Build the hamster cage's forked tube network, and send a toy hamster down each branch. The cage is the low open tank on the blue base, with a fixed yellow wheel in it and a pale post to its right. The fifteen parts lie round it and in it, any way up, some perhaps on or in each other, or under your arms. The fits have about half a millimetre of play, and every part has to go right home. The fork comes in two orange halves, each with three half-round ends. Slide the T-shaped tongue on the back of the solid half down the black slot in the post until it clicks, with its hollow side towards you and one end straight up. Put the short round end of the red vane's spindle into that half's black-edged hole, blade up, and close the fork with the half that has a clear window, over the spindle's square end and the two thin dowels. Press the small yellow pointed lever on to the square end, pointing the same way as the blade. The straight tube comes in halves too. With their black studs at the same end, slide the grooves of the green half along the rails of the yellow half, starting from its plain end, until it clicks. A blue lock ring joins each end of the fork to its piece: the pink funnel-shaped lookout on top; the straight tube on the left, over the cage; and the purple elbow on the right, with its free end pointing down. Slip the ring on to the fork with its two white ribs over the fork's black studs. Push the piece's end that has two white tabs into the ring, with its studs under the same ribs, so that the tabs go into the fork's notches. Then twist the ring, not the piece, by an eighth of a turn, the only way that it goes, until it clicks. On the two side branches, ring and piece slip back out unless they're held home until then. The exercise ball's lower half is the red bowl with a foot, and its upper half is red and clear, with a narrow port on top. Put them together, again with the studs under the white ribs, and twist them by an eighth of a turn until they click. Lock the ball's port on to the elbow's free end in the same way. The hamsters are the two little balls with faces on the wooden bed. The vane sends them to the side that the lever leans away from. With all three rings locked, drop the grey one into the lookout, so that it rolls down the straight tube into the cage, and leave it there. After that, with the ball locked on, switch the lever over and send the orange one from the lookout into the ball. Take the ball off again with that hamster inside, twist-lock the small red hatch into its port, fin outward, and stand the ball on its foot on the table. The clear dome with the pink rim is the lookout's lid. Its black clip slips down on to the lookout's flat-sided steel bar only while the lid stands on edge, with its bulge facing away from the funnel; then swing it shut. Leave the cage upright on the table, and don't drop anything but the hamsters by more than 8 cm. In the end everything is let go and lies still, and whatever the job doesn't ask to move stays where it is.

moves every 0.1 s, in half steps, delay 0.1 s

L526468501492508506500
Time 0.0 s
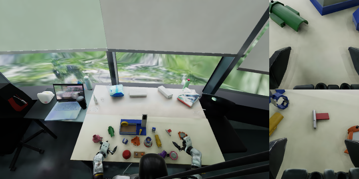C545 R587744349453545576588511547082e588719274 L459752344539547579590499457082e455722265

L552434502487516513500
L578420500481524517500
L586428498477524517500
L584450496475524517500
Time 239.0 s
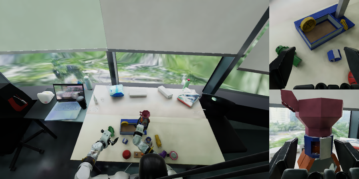C545 R522702375536473589593501463045e542717304 L467717347547551573584500446069e444669275

R504502506500500500461
R504502506498500500461
R502502506498500498461
R502502506
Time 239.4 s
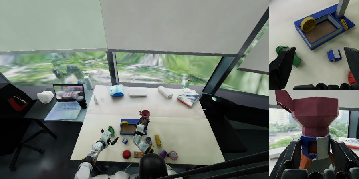C545 R523702376536473589593502463040e542716304 L467717347546551573584500446069e444669275

R504502506
R502502504
R502502504
R502502504
R502502504
R502502506
R502502506
R504506504
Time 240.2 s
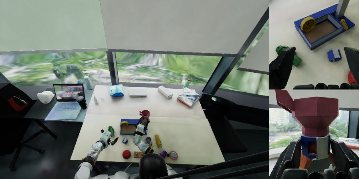C545 R522702376536473589593501463040e542716304 L467717347546551573584500446069e444669275

R504510504496500500490
R504510504
R504510504
R504510504
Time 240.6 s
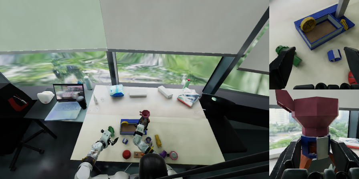C545 R523702376536473589593502463040e542716304 L467717347546551573584500446069e444669275

R504510504
R504510504
R502510504
R502510504
R504510504
R504510504
R504510502
R504510502
R504510502
R504508504
R504508504
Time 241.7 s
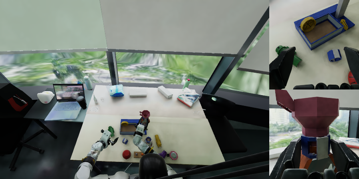C545 R523702375536473589593502463040e542717304 L467717347546551573584500446069e444669275

R504510504
R504508504
R504508504
R504508504
R504508504
R504508504
R502508502
R502508502
R504506500
R504506500
R502506500
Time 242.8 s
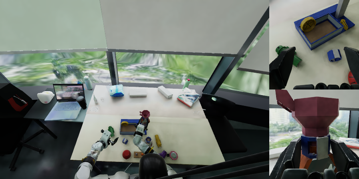C545 R523702375536473589593501463040e542717304 L467717347546551573584500446069e444669275

R504506500
R504506500
R502506500
R504506500
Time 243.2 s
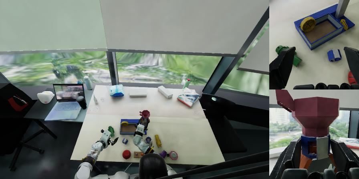C545 R523702375536473589593501463040e542717304 L467717347546551573584500446069e444669275

R504506500
R504506500
R502506500
R504506500
R504506500
R502506500
R502506500
R502506500
R502506500
R502506500
R502506500
R502504500
R502504502498486498490
R502504502498470498490
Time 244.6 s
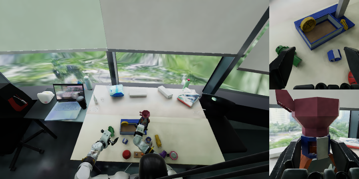C545 R523702375535473590593501464040e543717303 L467717347546551573584500446069e444669275

R498504500498458500490
R500504500498456498490
R500504502498456498490
R498504502498456498490
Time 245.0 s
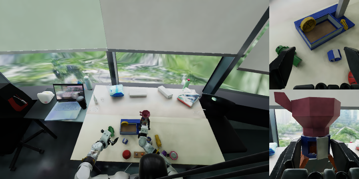C545 R523702375512472595599501488040e553721301 L467717347546551573584500446069e444669275

R500504502498458498490
R500504502496456498490
R500504504496456498490
R500504504496458500490
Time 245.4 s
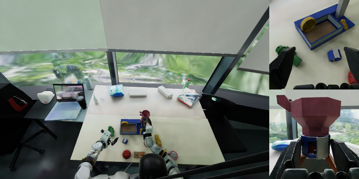C545 R523702375486472595599499514040e562722300 L467717347546551573584500446069e444669275

R502504502496466500490
R504504500494474500490
R506504500496480500490
R506504502496484500490
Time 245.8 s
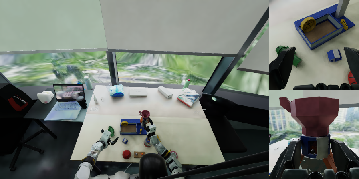C545 R523702375467473590594500534040e568721299 L467717347546551573584500446069e444669275

R504504502498488500490
R502506504498492500490
R502504504
R502506504
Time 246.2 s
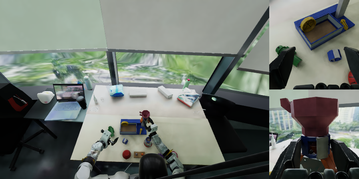C545 R523702375461473588591500541040e569720299 L467717347546551573584500446069e444669275

R504506504
R504504504
R502504504
R502504504
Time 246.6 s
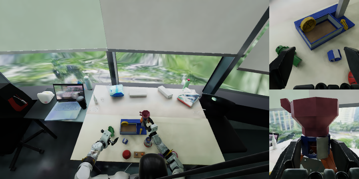C545 R523702375461472588591501541040e569720299 L467717347546551573584500446069e444669275

R504504504
R504504504
R502504504498500498514
R502504504498500498511
R504504504498500498509
R506486502
R506484502
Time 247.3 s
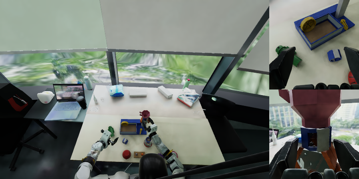C545 R522706375459477588591500542049e569720298 L467717347546551573584500446069e444669275

R506484502
R506482502
R506482502
R512486489
R515488481
R515488477506500502500
R509482486506500502500
R509480488508502502500
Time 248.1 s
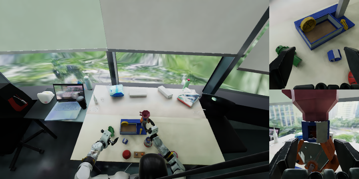C545 R524707372459478588591500542050e571721296 L467717347546551573584500446069e444669275

R509482488506502504500
R511484485506502502500
R511482485508500502500
R511484485508502502500
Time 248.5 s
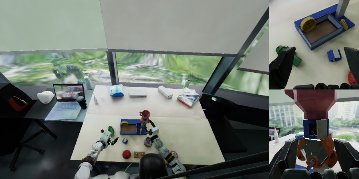C545 R525708370459478588591501542050e573722294 L467717347546551573584500446069e444669275

R510482490506502502500
R508478494508502502500
R508480498508502500500
R506482500506502502500
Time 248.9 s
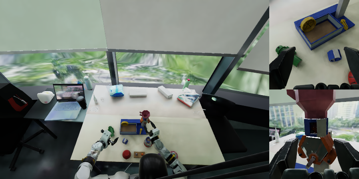C545 R525708368459477588591501542050e574722293 L467717347546551573584500446069e444669275

R506482502508502502500
R506482502508502502500
R506482502506502500500
R506480500506500500500
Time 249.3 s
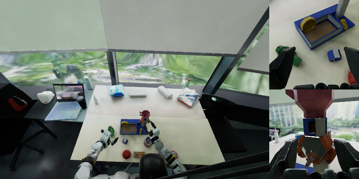C545 R526708368460477589591501542050e574722293 L467717347546551573584500446069e444669275

R504480500506500500500
R504480500508502502500
R506480500508502502500
R506480500506502502500
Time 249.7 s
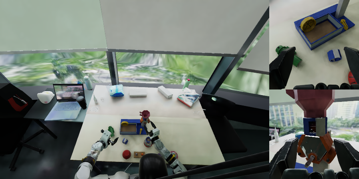C545 R526708368459477589591501542050e574722293 L467717347546551573584500446069e444669275

R506482502506502502500
R506482502506502502500
R506482502506502502500
R506482502506502502500
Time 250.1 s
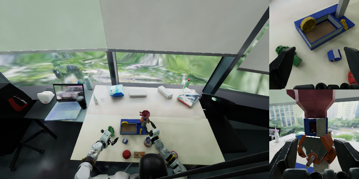C545 R526708368459477588591501542050e574722293 L467717347546551573584500446069e444669275

R506482502506502502500
R506482502506502502500
R506482502506502502500
R506482502506500502500
R504484500506500500500
R502490500
R502492500
R502492500
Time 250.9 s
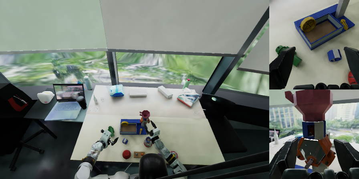C545 R526707368460476588591501542050e575722293 L467717347546551573584500446069e444669275

R500492500
R500494500
R500494500
R500494500
R506500496505492488495
R510508490509482474495
R513512487512476465500
R511518485512474465500
R509518486510472465500
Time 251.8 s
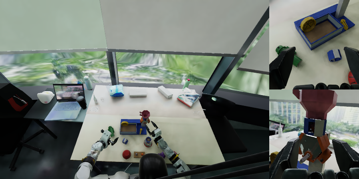C545 R528708366447478582585485551046e579719292 L467717347546551573584500446069e444669275

R509518486510472463500
R511518485510474463500
R513518485512474463500
R513518485512474463500
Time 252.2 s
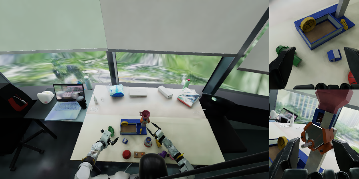C545 R530712363430487570570465563046e583715292 L467717347546551573584500446069e444669275

R515518487512474463500
R515520487510474463500
R517520487510474463500
R519520487510474463500
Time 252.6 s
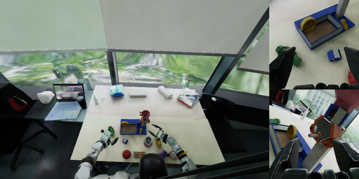C545 R531715360417499556548447570046e585712294 L467717347546551573584500446069e444669275

R521520487512474463500
R521520487512476463500
R521520487512476461500
R521520489510476461500
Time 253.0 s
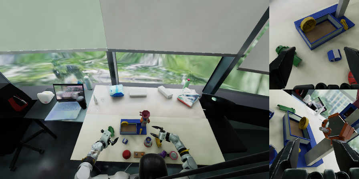C545 R534719357410514542523434572046e585708297 L467717347546551573584500446069e444669275

R523522489510476463500
R523522489510476463500
R519522487510476463500
R519522487510476463500
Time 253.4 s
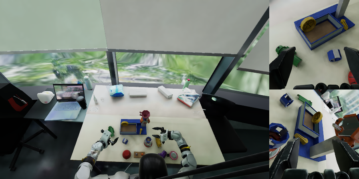C545 R537722355410533528495427568046e584705300 L467717347546551573584500446069e444669275

R519522487510476463500
R519522487510476463500
R521522487510476463500
R521522485508476464500
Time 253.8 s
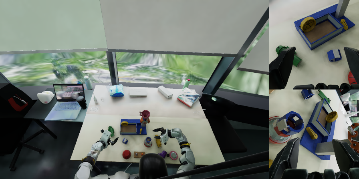C545 R539726352415551517468426560046e582702304 L467717347546551573584500446069e444669275

R521522487508476464500
R519522487510474463500
R519522487510474463500
R521522487510476463500
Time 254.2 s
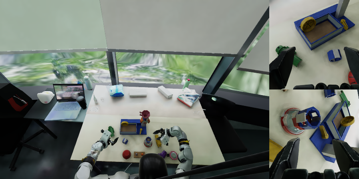C545 R542730350426567507443433547046e579699307 L467717347546551573584500446069e444669275

R521522487510476463500
R521522487510476463500
R519520487510474463500
R519518487510474461500
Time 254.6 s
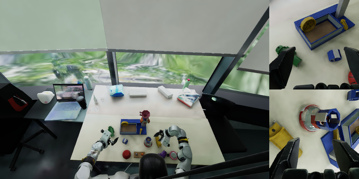C545 R545734347442581502423445533046e578696309 L467717347546551573584500446069e444669275

R521518487510474461500
R519518487510474461500
R524516491512476461500e508480500
R524516491512478463500e510478498
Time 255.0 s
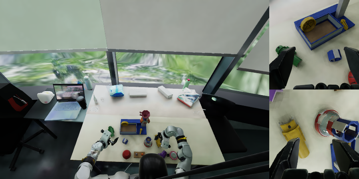C545 R548737344461592498409462514046e578695309 L467717347546551573584500446069e444669275

R523518489512478463500
R520518489510478465500
R516512493511482469500
R518510497509486474500
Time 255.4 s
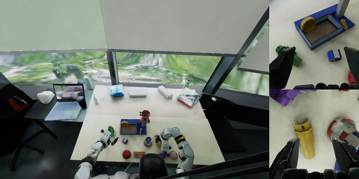C545 R551740342482598500402482497046e579693309 L467717347546551573584500446069e444669275

R516508497507488478500
R518510497507488476500
R516510495507486476500e502484500
R512508497505490484500e502482502
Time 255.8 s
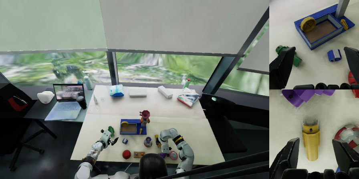C545 R553742341496600504401496486046e579693309 L467717347546551573584500446069e444669275

R510504500502498492500
R508502502
R506498504
R504496506
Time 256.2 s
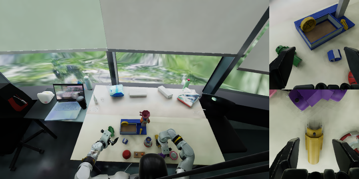C545 R554743340501600505402502482046e579691309 L467717347546551573584500446069e444669275

R504494506
R506494506
R504494506
R504494506
R504496506
R504496506
R504494506
R504494506
R504494506
R504494506
R504494506
R502496504
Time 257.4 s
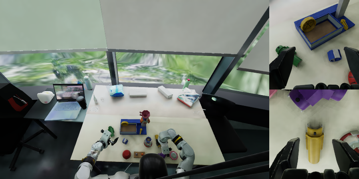C545 R554743340501600505402502482046e579691309 L467717347546551573584500446069e444669275

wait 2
R502516504
R504530504
R506538508502502500500
R504528506
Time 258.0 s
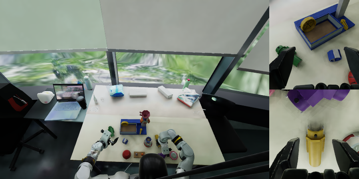C545 R554746340501600504401501484046e579692309 L467717347546551573584500446069e444669275

R502524506
R500520504
R498520504
R500518502
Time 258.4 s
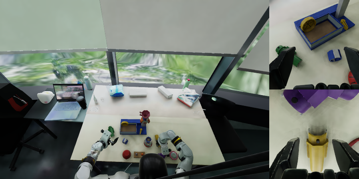C545 R555750341501600505401501485046e578695309 L467717347546551573584500446069e444669275

R500518502
R500518502
R500514502
R500508502502500500460
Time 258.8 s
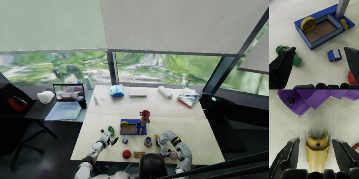C545 R555753341501600505401501485046e578697309 L467717347546551573584500446069e444669275

R500504500502500500460
R498504500500500502468
R500504500500500500468
R502504500500500500468
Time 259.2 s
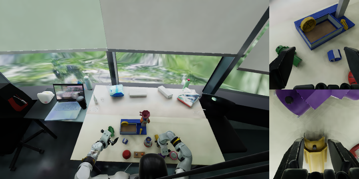C545 R555753341500600506401501484033e578697309 L467717347546551573584500446069e444669275

hold
hold
hold
hold
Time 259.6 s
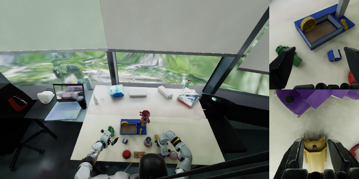C545 R555753342500600506401501484033e578697309 L467717347546551573584500446069e444669275

hold
hold
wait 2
R500502498500500500514
R500502498498500500514
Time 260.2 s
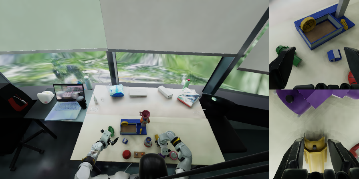C545 R555753342500600506401501484033e578697309 L467717347546551573584500446069e444669275

R500502498498500500511
hold
hold
hold
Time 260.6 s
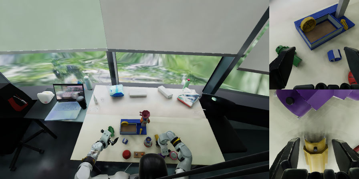C545 R555754341500600506401501485045e578697309 L467717347546551573584500446069e444669275

hold
R498490498
R498482496
R496486494
R496492496
R498496500
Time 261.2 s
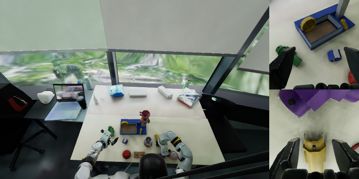C545 R555752341500600506401501484045e578697309 L467717347546551573584500446069e444669275

hold
hold
hold
hold
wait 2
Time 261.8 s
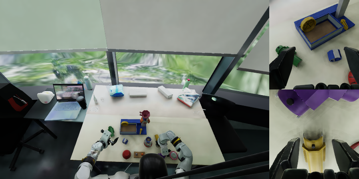C545 R554752341500600506401501484045e578696309 L467717347546551573584500446069e444669275

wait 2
R504502502502498500500
R508506506
R512510509504494498500
R510508506
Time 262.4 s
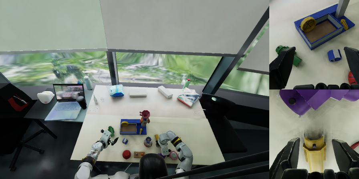C545 R555752341500600506401501484045e578696309 L467717347546551573584500446069e444669275

R502510502
R498510500
R500508500
R498506500
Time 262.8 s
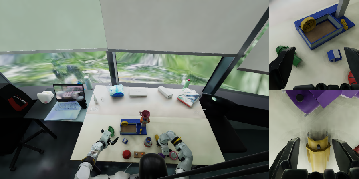C545 R556753342500600507402502482045e578697309 L467717347546551573584500446069e444669275

R498506498
R498504498
R498504498
hold
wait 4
